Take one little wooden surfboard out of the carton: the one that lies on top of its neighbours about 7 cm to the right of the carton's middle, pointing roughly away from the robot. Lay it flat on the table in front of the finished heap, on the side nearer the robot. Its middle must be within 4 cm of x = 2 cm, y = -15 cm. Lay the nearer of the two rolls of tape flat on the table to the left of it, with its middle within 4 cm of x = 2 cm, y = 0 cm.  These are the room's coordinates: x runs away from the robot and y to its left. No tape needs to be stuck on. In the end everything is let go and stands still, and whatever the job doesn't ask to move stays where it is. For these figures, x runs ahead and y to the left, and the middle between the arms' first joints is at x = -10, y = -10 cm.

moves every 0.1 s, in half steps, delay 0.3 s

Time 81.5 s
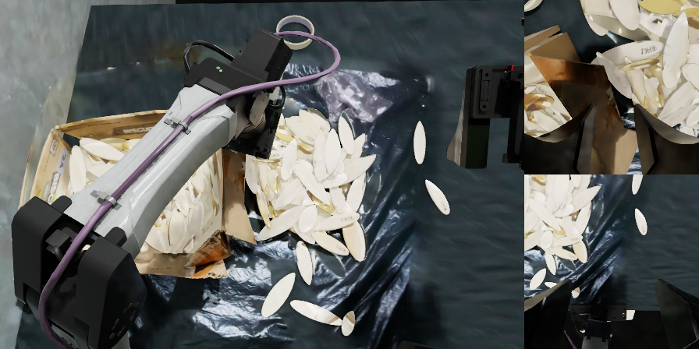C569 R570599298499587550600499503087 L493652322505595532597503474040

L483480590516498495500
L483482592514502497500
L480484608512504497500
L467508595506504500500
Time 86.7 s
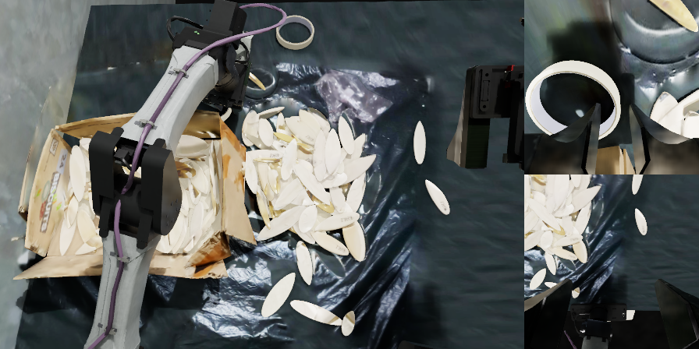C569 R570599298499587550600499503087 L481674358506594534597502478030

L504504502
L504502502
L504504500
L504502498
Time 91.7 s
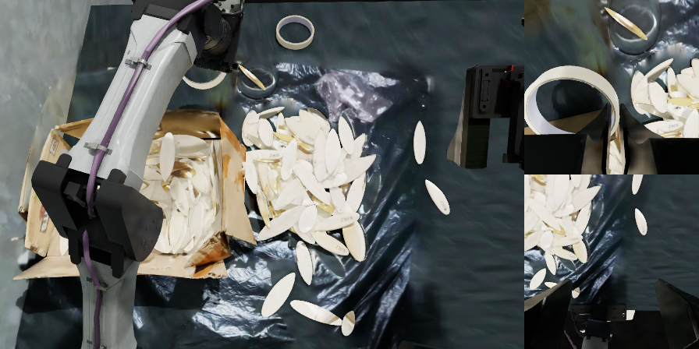C569 R570599298499587550600499503087 L482638359511584553598501478008

L498504498
L498506498
L500504468498502500492
L501504438496504500492
L506484423498504500492
L517432432514506495492
L519414428517504493492
L513428415512504495492
L510440449514502495492
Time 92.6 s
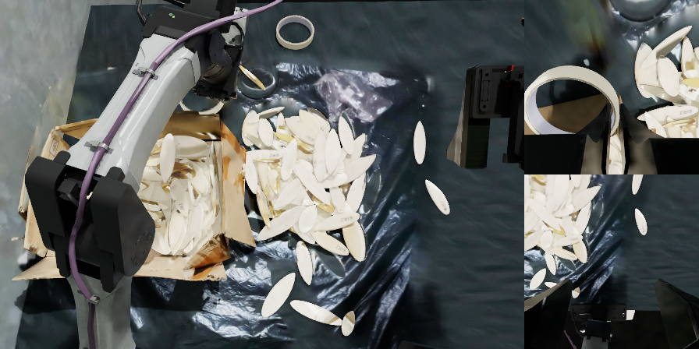C569 R570599298499587550600499503087 L481649348508590543597502477008

L508450453514502495492
L508456445512502497492
L508456425510502497492
L510448447514502495492
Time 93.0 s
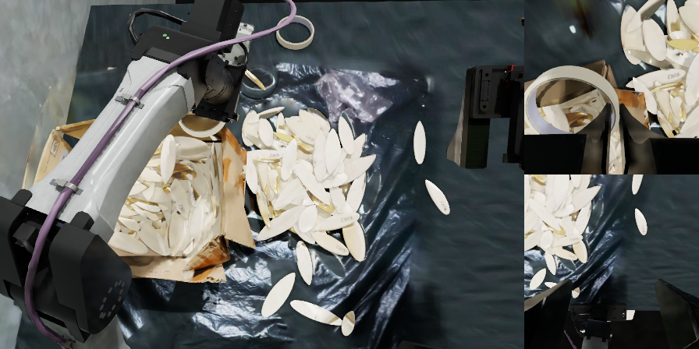C569 R570599298499587550600499503087 L482644335510590542597501474008

L510446447514502495492
L505454441512502495492
L506462423508502497492
L508460443510502497492
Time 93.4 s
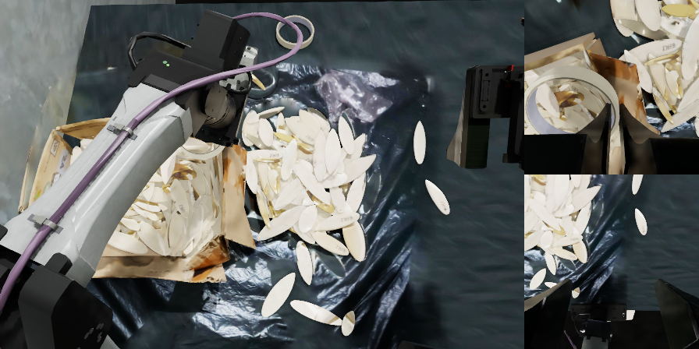C569 R570599298499587550600499503087 L483643323510591539596502472008

L505460441510500497492
L501466432506500498492
L499472412502502498492
L499468432
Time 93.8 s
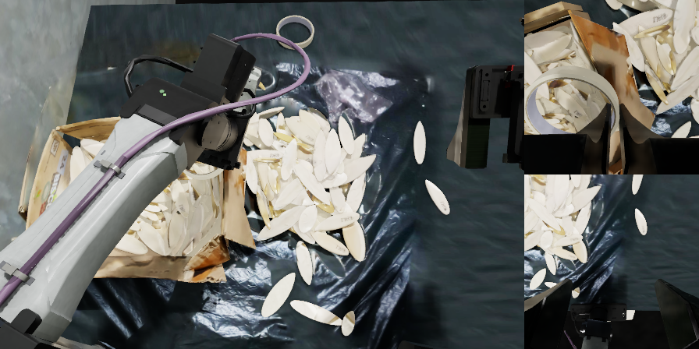C569 R570599298499587550600499503087 L484642313510592539595502470008

L499468430502500498492
L496474422500500500492
L495480404
L492478422500500502492
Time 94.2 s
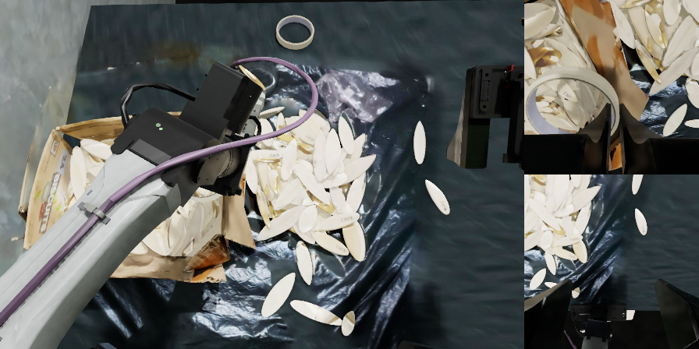C569 R570599298499587550600499503087 L486640302511592538595501468008

L490476425500498500492
L492480422498498502492
L490486402496500502492
L490484423
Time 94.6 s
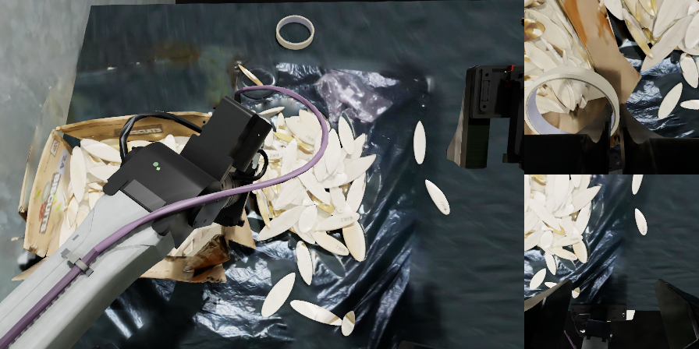C569 R570599298499587550600499503087 L487639291512592536594501467008

L486482425498498500492
L486484421
L489488405496498502492
L484486423
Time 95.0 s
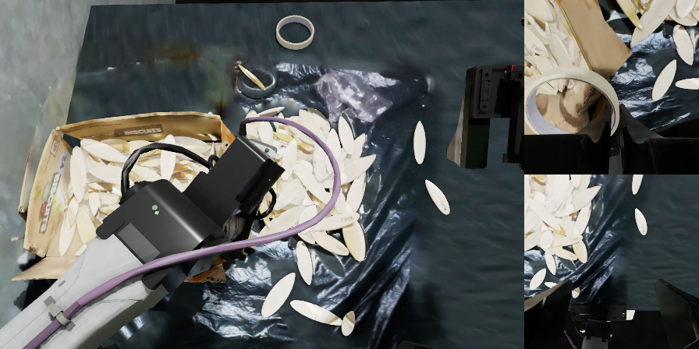C569 R570599298499587550600499503087 L488638278512593534594501465008

L482486427500494502492
L482490421500492502492
L485490405
L480488429502492500492
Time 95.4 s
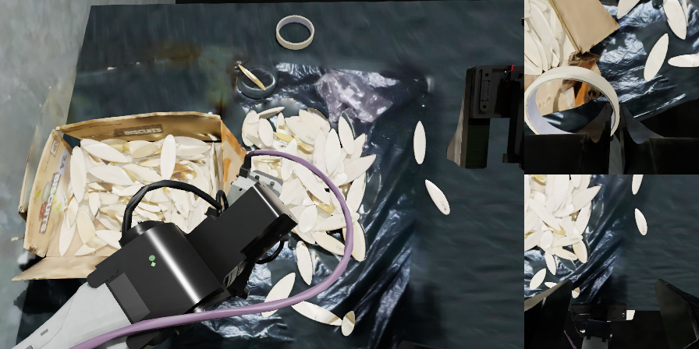C569 R570599298499587550600499503087 L489638267512594532593501463008

L477504438502490502492
L477520436502490502492
L478530423502492502492
L480546445504492500492
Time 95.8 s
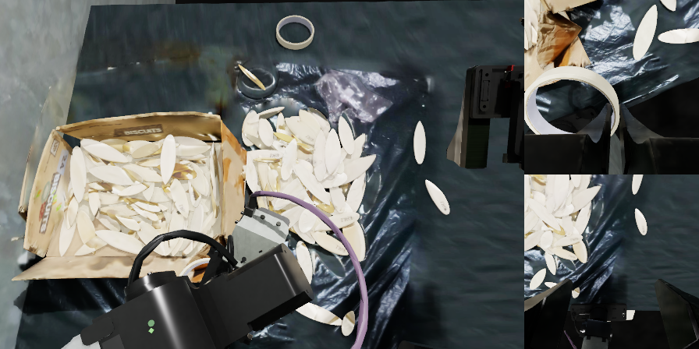C569 R570599298499587550600499503087 L490637255513594532592500461008

L480560473504488498492
L485574493506488496492
L500548504507492491492
L513544511509496485492
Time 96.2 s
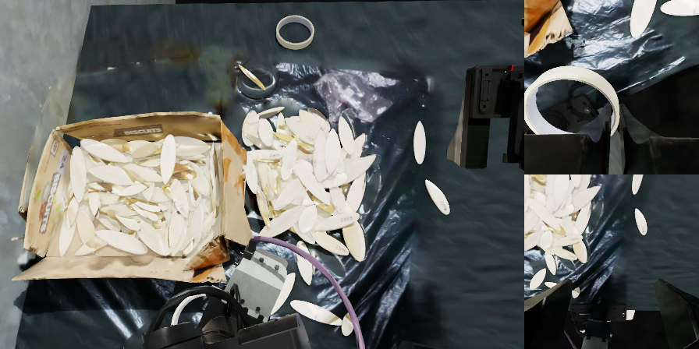C569 R570599298499587550600499503087 L488645243509595531592504461008

L517550519509498483492
L510564519507498487492
L511548517507500487492
L516536525507500487492
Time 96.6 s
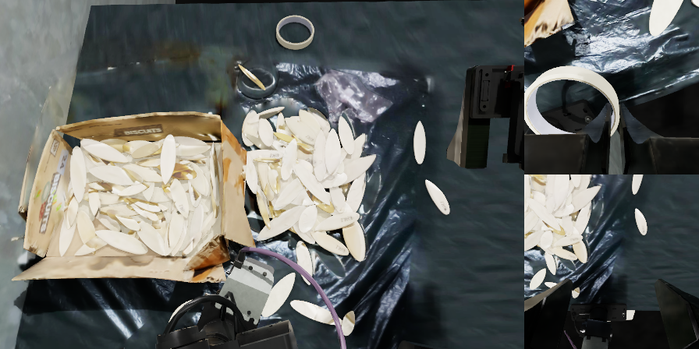C569 R570599298499587550600499503087 L485656242505595531593507464008

L514530529507502487492
L508530529505502492492
L506526526506504494492
L508520519504506494492
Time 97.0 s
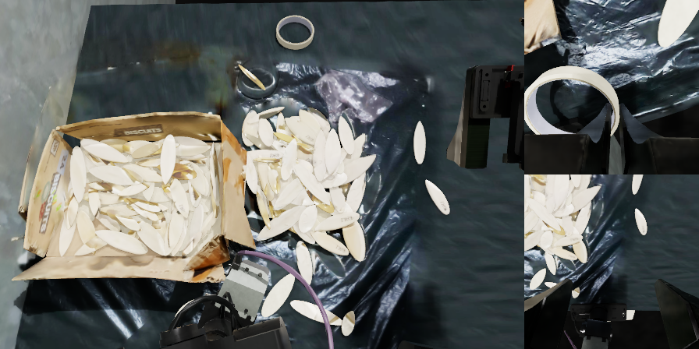C569 R570599298499587550600499503087 L484666244507595532594505466008

L507516517504506494492
L505514516504506494492
L505508510502506496492
L506510506502506496492
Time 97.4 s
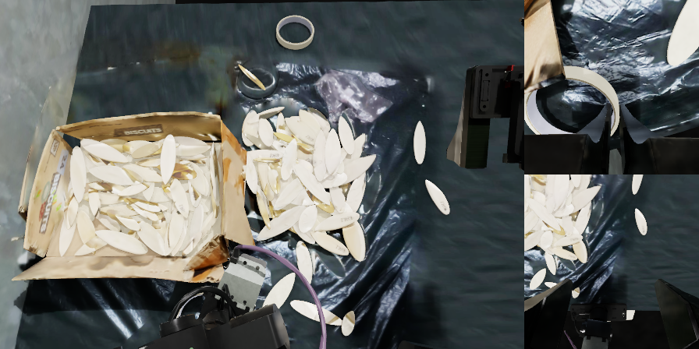C569 R570599298499587550600499503087 L484671247507594533594504467008

L506510504502504496492
L504514504
L504510504
L506504504500504496492
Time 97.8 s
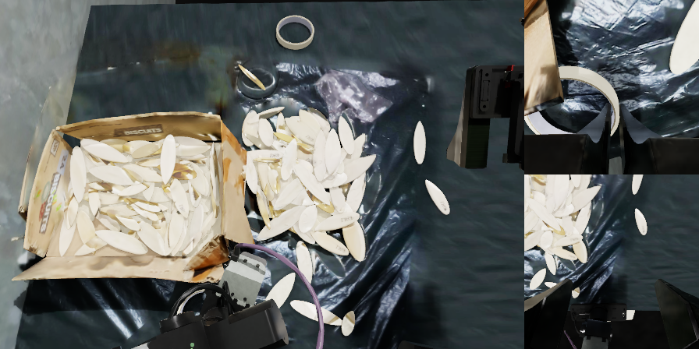C569 R570599298499587550600499503087 L484673248508594534594504467008

L506498504500504496492
L504498504500504496492
L504498504
L504498504
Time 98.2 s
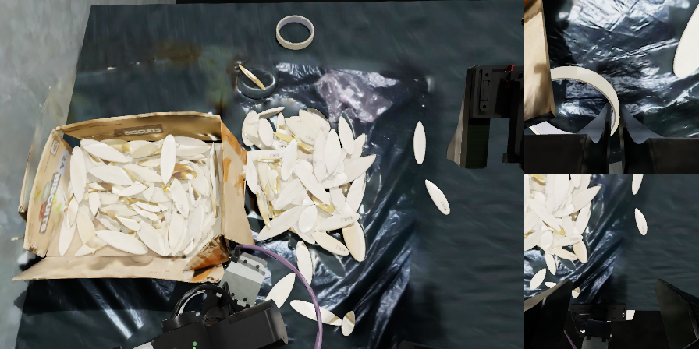C569 R570599298499587550600499503087 L484675248508594534594504466008

L504498504
L504498504
L504498504
L504498504502502496514
L504498504502502496514
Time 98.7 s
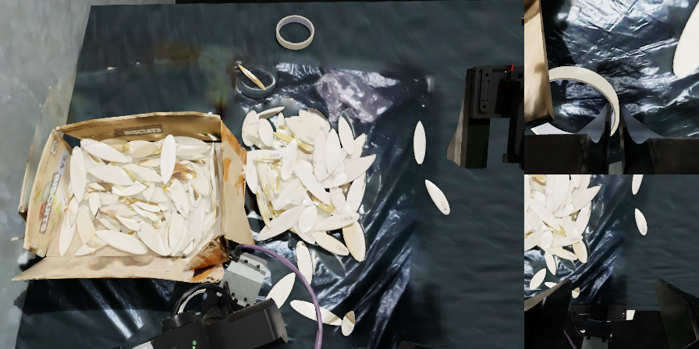C569 R570599298499587550600499503087 L484675248508594533594504466008

L504498504502500496513
L504498502
L504498502
L504498502
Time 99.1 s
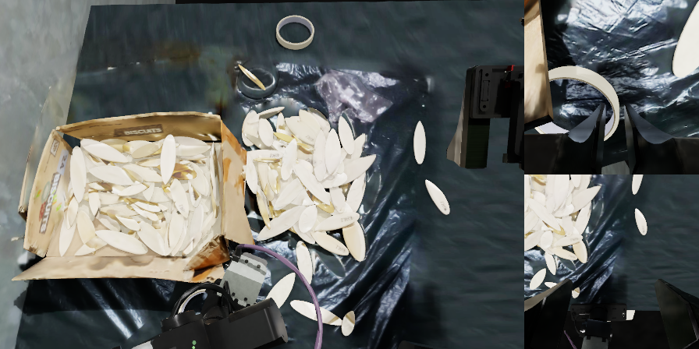C569 R570599298499587550600499503087 L484675248508594533594504465020

hold
L502462502
L500426500
L499380492
L495350484
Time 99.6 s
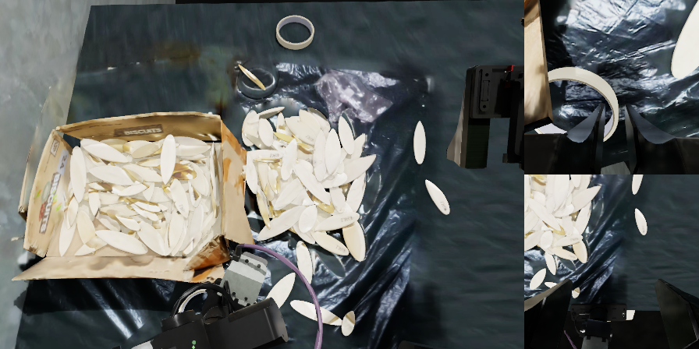C569 R570599298499587550600499503087 L484675248509594534594503465021

L480392479496502506500
L466446477495500514500
L458490477493500519500
L469494482495500514500
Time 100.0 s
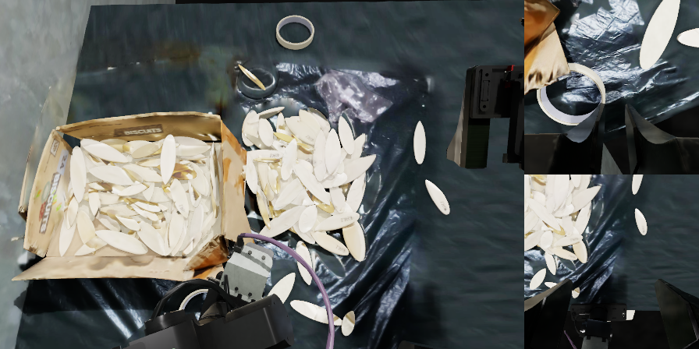C569 R570599298499587550600499503087 L490658250517592536594497465021

L481492489497498508500
L485490491498498506500
L491490493
L496490496
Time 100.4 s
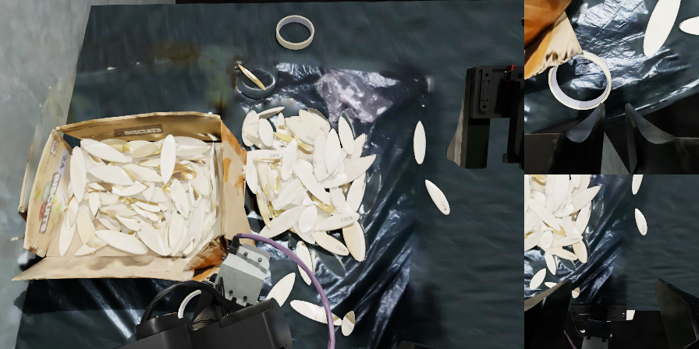C569 R570599298499587550600499503087 L486655248513593535594500465021

L498492500
L498496502
L500498504
L500498504
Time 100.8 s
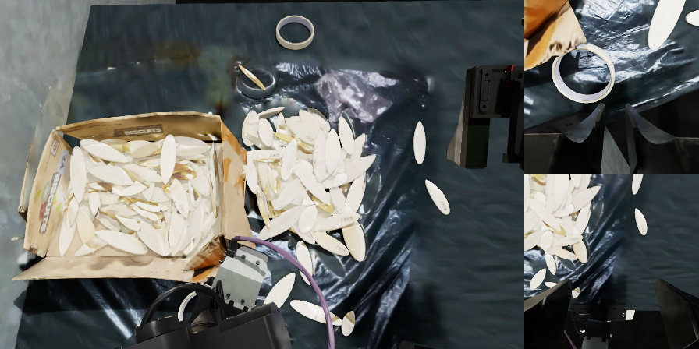C569 R570599298499587550600499503087 L485654246510594533594502465021

L502498504
L502498504
hold
hold
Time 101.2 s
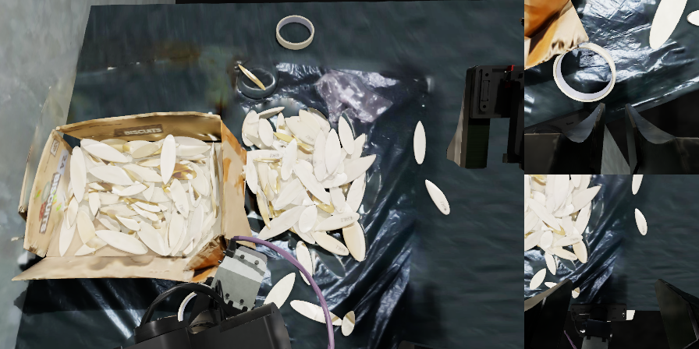C569 R570599298499587550600499503087 L485654247510594533594502466021

hold
hold
hold
hold
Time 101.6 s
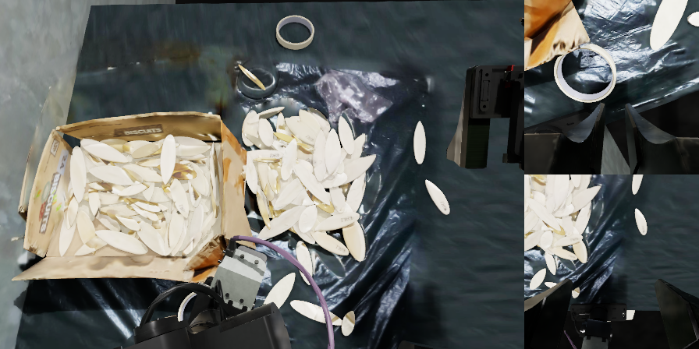C569 R570599298499587550600499503087 L484654247510594534594503466021

hold
hold
hold
hold
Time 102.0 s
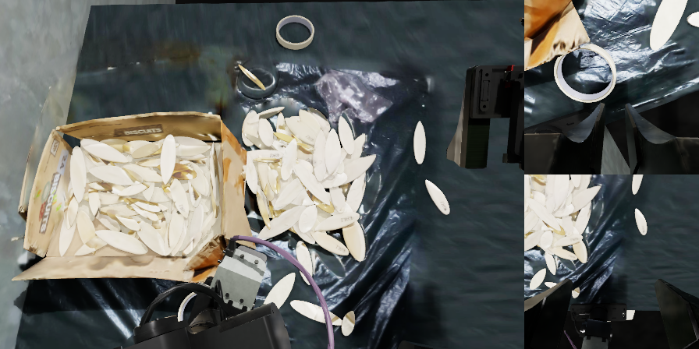C569 R570599298499587550600499503087 L484654247510594534594503466021

hold
hold
hold
hold
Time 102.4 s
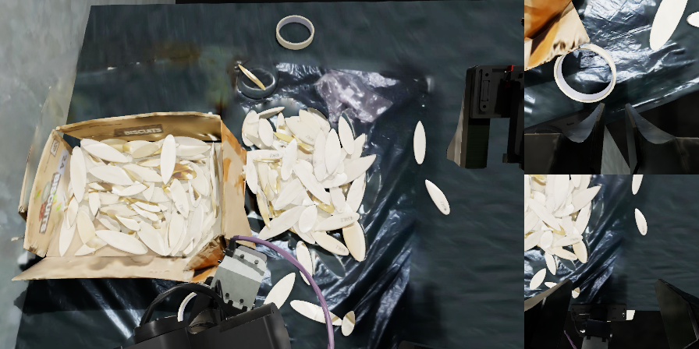C569 R570599298499587550600499503087 L485654247510594534594503466021

done
